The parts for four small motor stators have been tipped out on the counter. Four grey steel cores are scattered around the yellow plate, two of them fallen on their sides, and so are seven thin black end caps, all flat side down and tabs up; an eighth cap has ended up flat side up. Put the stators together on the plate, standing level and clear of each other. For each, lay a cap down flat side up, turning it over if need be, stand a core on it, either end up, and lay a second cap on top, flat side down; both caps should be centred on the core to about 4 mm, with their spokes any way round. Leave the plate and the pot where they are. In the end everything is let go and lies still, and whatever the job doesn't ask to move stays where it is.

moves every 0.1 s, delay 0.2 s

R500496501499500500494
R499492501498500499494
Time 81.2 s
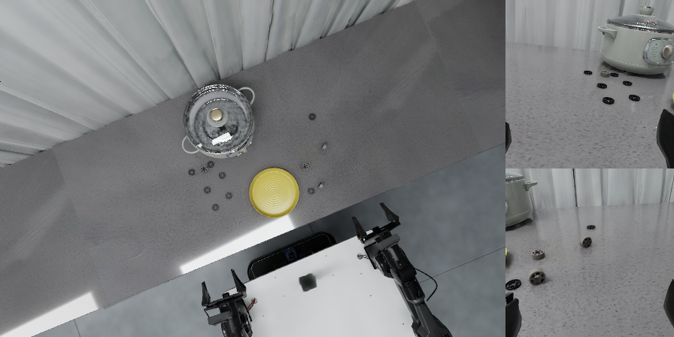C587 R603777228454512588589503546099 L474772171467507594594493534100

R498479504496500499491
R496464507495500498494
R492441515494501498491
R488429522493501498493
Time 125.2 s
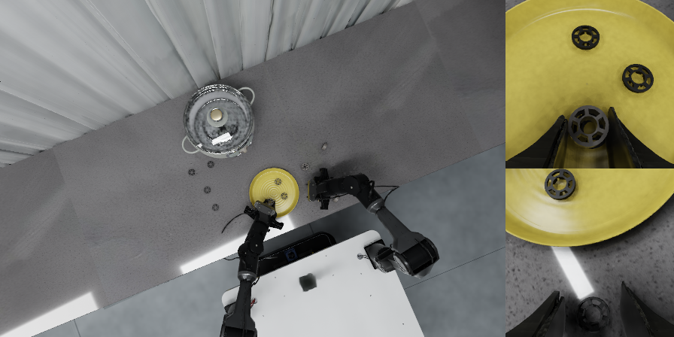C587 R556797243451587489503514599036 L520794233530571563591500458025

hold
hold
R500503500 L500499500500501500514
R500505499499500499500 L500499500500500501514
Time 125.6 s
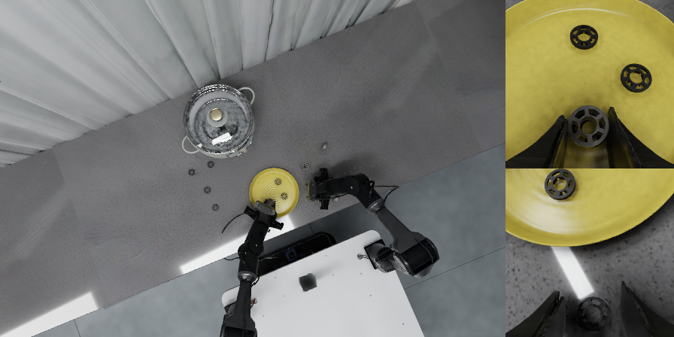C587 R556797243451587489503514599036 L520794233530571563590500457025

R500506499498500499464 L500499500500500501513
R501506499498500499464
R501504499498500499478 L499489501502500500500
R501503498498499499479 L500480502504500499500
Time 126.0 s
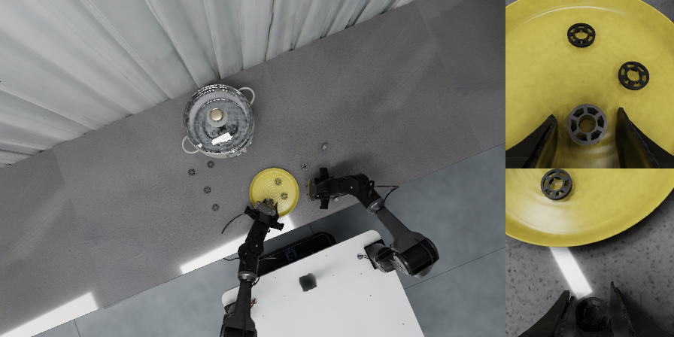C587 R556797244451587490504513599022 L520794232530572563590500456038

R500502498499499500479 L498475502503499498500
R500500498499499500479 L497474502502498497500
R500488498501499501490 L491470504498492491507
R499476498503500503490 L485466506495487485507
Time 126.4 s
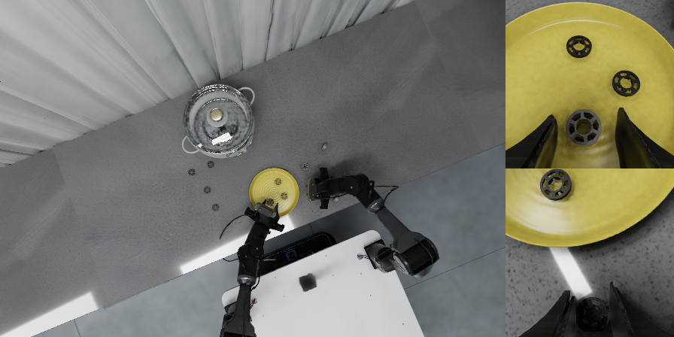C587 R556797244451587491504513599022 L521789232532570564590500456038

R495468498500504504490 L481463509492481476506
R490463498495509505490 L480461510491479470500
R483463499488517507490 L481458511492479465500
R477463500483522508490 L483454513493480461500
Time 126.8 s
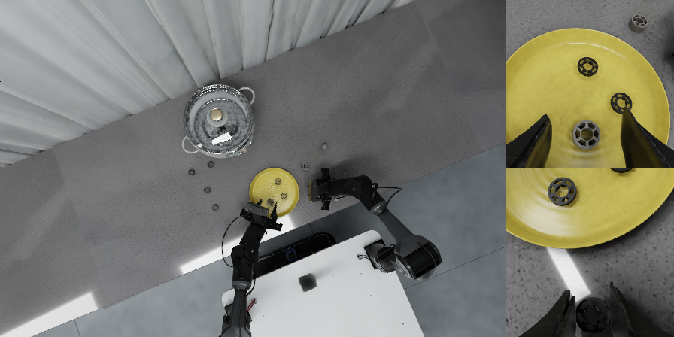C587 R556793243450586492505513599022 L517779233535568564593481469046

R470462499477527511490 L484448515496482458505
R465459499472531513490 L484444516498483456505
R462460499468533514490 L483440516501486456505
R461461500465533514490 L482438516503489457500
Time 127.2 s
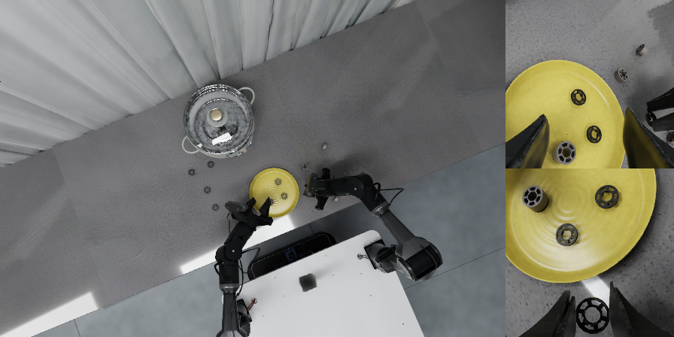C587 R550784243443581490528531591022 L510766236546557568582444492050

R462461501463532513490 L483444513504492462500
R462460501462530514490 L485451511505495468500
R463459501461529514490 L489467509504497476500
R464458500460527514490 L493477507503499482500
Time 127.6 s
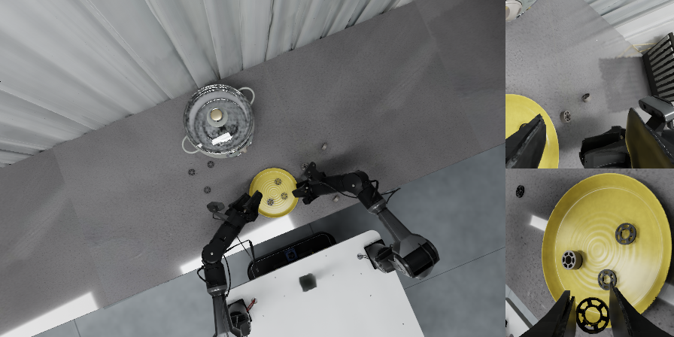C587 R539776243430570487553563557022 L503749241553535577554416501053

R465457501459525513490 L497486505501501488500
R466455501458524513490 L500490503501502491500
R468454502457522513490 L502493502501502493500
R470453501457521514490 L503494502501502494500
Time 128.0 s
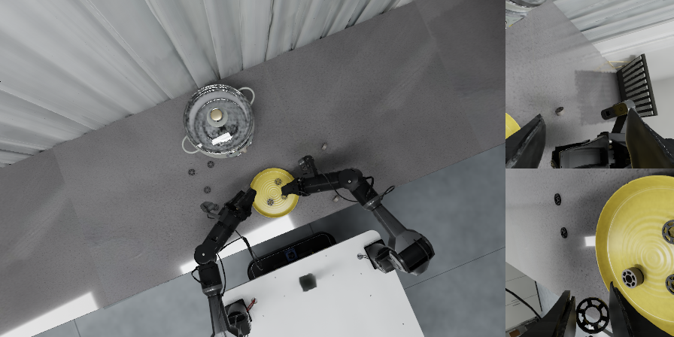C587 R529768244419557485557582506021 L500743243554526580543410500053

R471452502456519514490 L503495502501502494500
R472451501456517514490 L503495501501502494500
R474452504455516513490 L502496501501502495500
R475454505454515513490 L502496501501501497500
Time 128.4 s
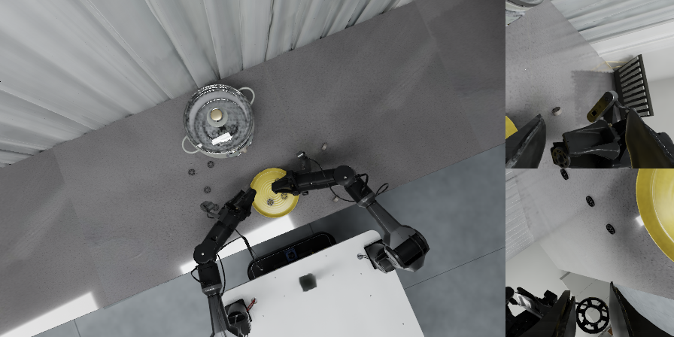C587 R520760245411542484545576453021 L500743243555524580540408500053

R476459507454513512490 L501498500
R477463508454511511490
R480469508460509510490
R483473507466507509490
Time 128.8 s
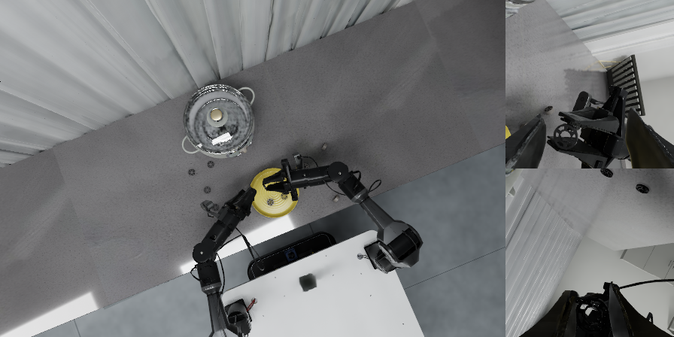C587 R512754247405528485527544414021 L500742243556522580537407499053

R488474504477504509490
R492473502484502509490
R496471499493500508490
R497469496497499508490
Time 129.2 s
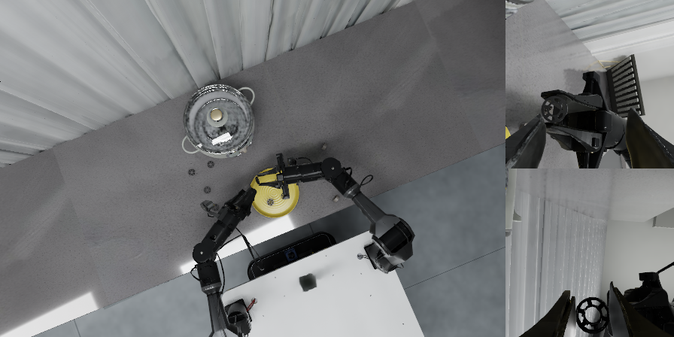C587 R507755251403521487516510402021 L500742243556522580537407499053

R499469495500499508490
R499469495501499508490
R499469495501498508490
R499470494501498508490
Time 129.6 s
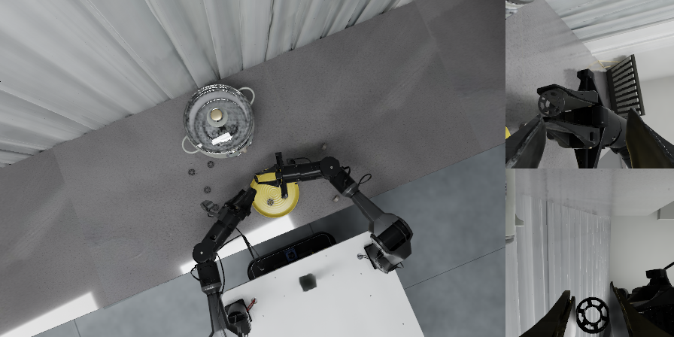C587 R506756252403520487514505401021 L500742243556522580537407499053

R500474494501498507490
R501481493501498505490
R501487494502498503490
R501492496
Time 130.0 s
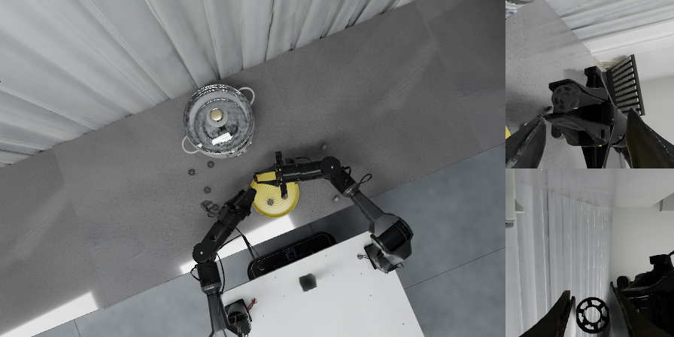C587 R505751252402515487514505401021 L500742243556522580537407499053

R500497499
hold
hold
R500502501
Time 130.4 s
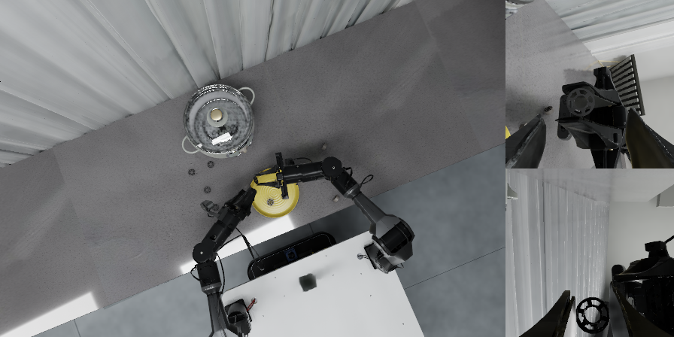C587 R506748251402513486515507401021 L500742243556522580537407499053

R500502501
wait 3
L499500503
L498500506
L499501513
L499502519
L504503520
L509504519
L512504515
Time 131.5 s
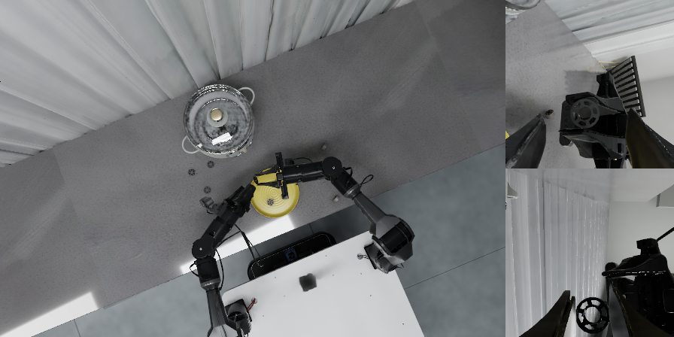C587 R506748251402513486515507401021 L500743247556522580537407499053

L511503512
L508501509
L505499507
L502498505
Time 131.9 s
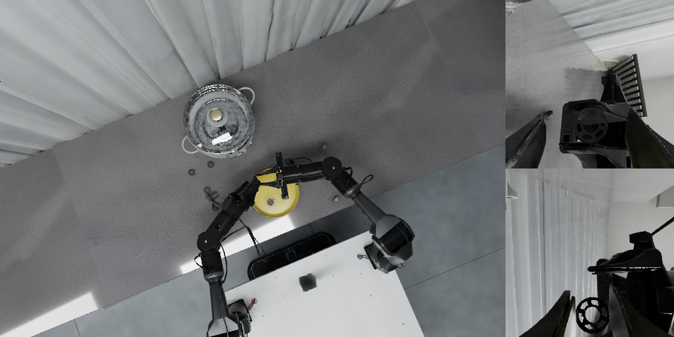C587 R506748251402513486515507401021 L504745250557522579536407500053

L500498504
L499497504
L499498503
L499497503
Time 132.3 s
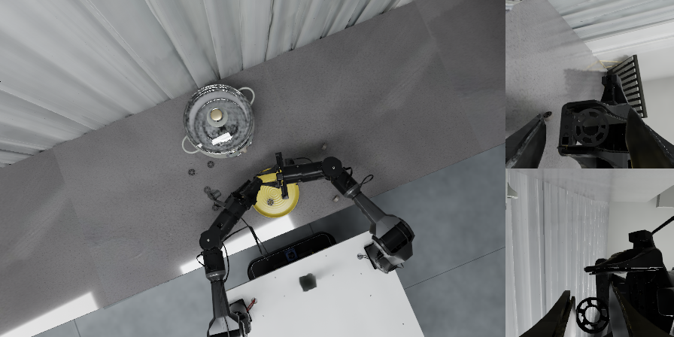C587 R506748251402513486515507401021 L505745251557522579536407500053

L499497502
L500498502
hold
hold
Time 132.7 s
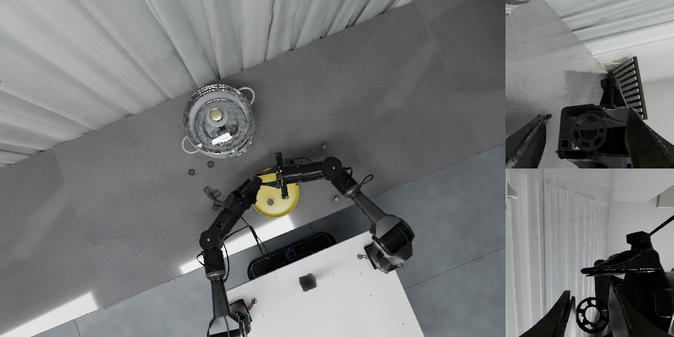C587 R506748251402513486515507401021 L505745252556522580537407499053

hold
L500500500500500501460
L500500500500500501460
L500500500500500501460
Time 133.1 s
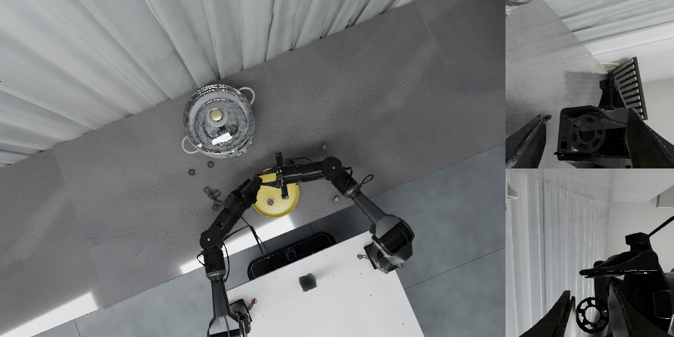C587 R505748251402513486515507401021 L505745252556522580537407499047

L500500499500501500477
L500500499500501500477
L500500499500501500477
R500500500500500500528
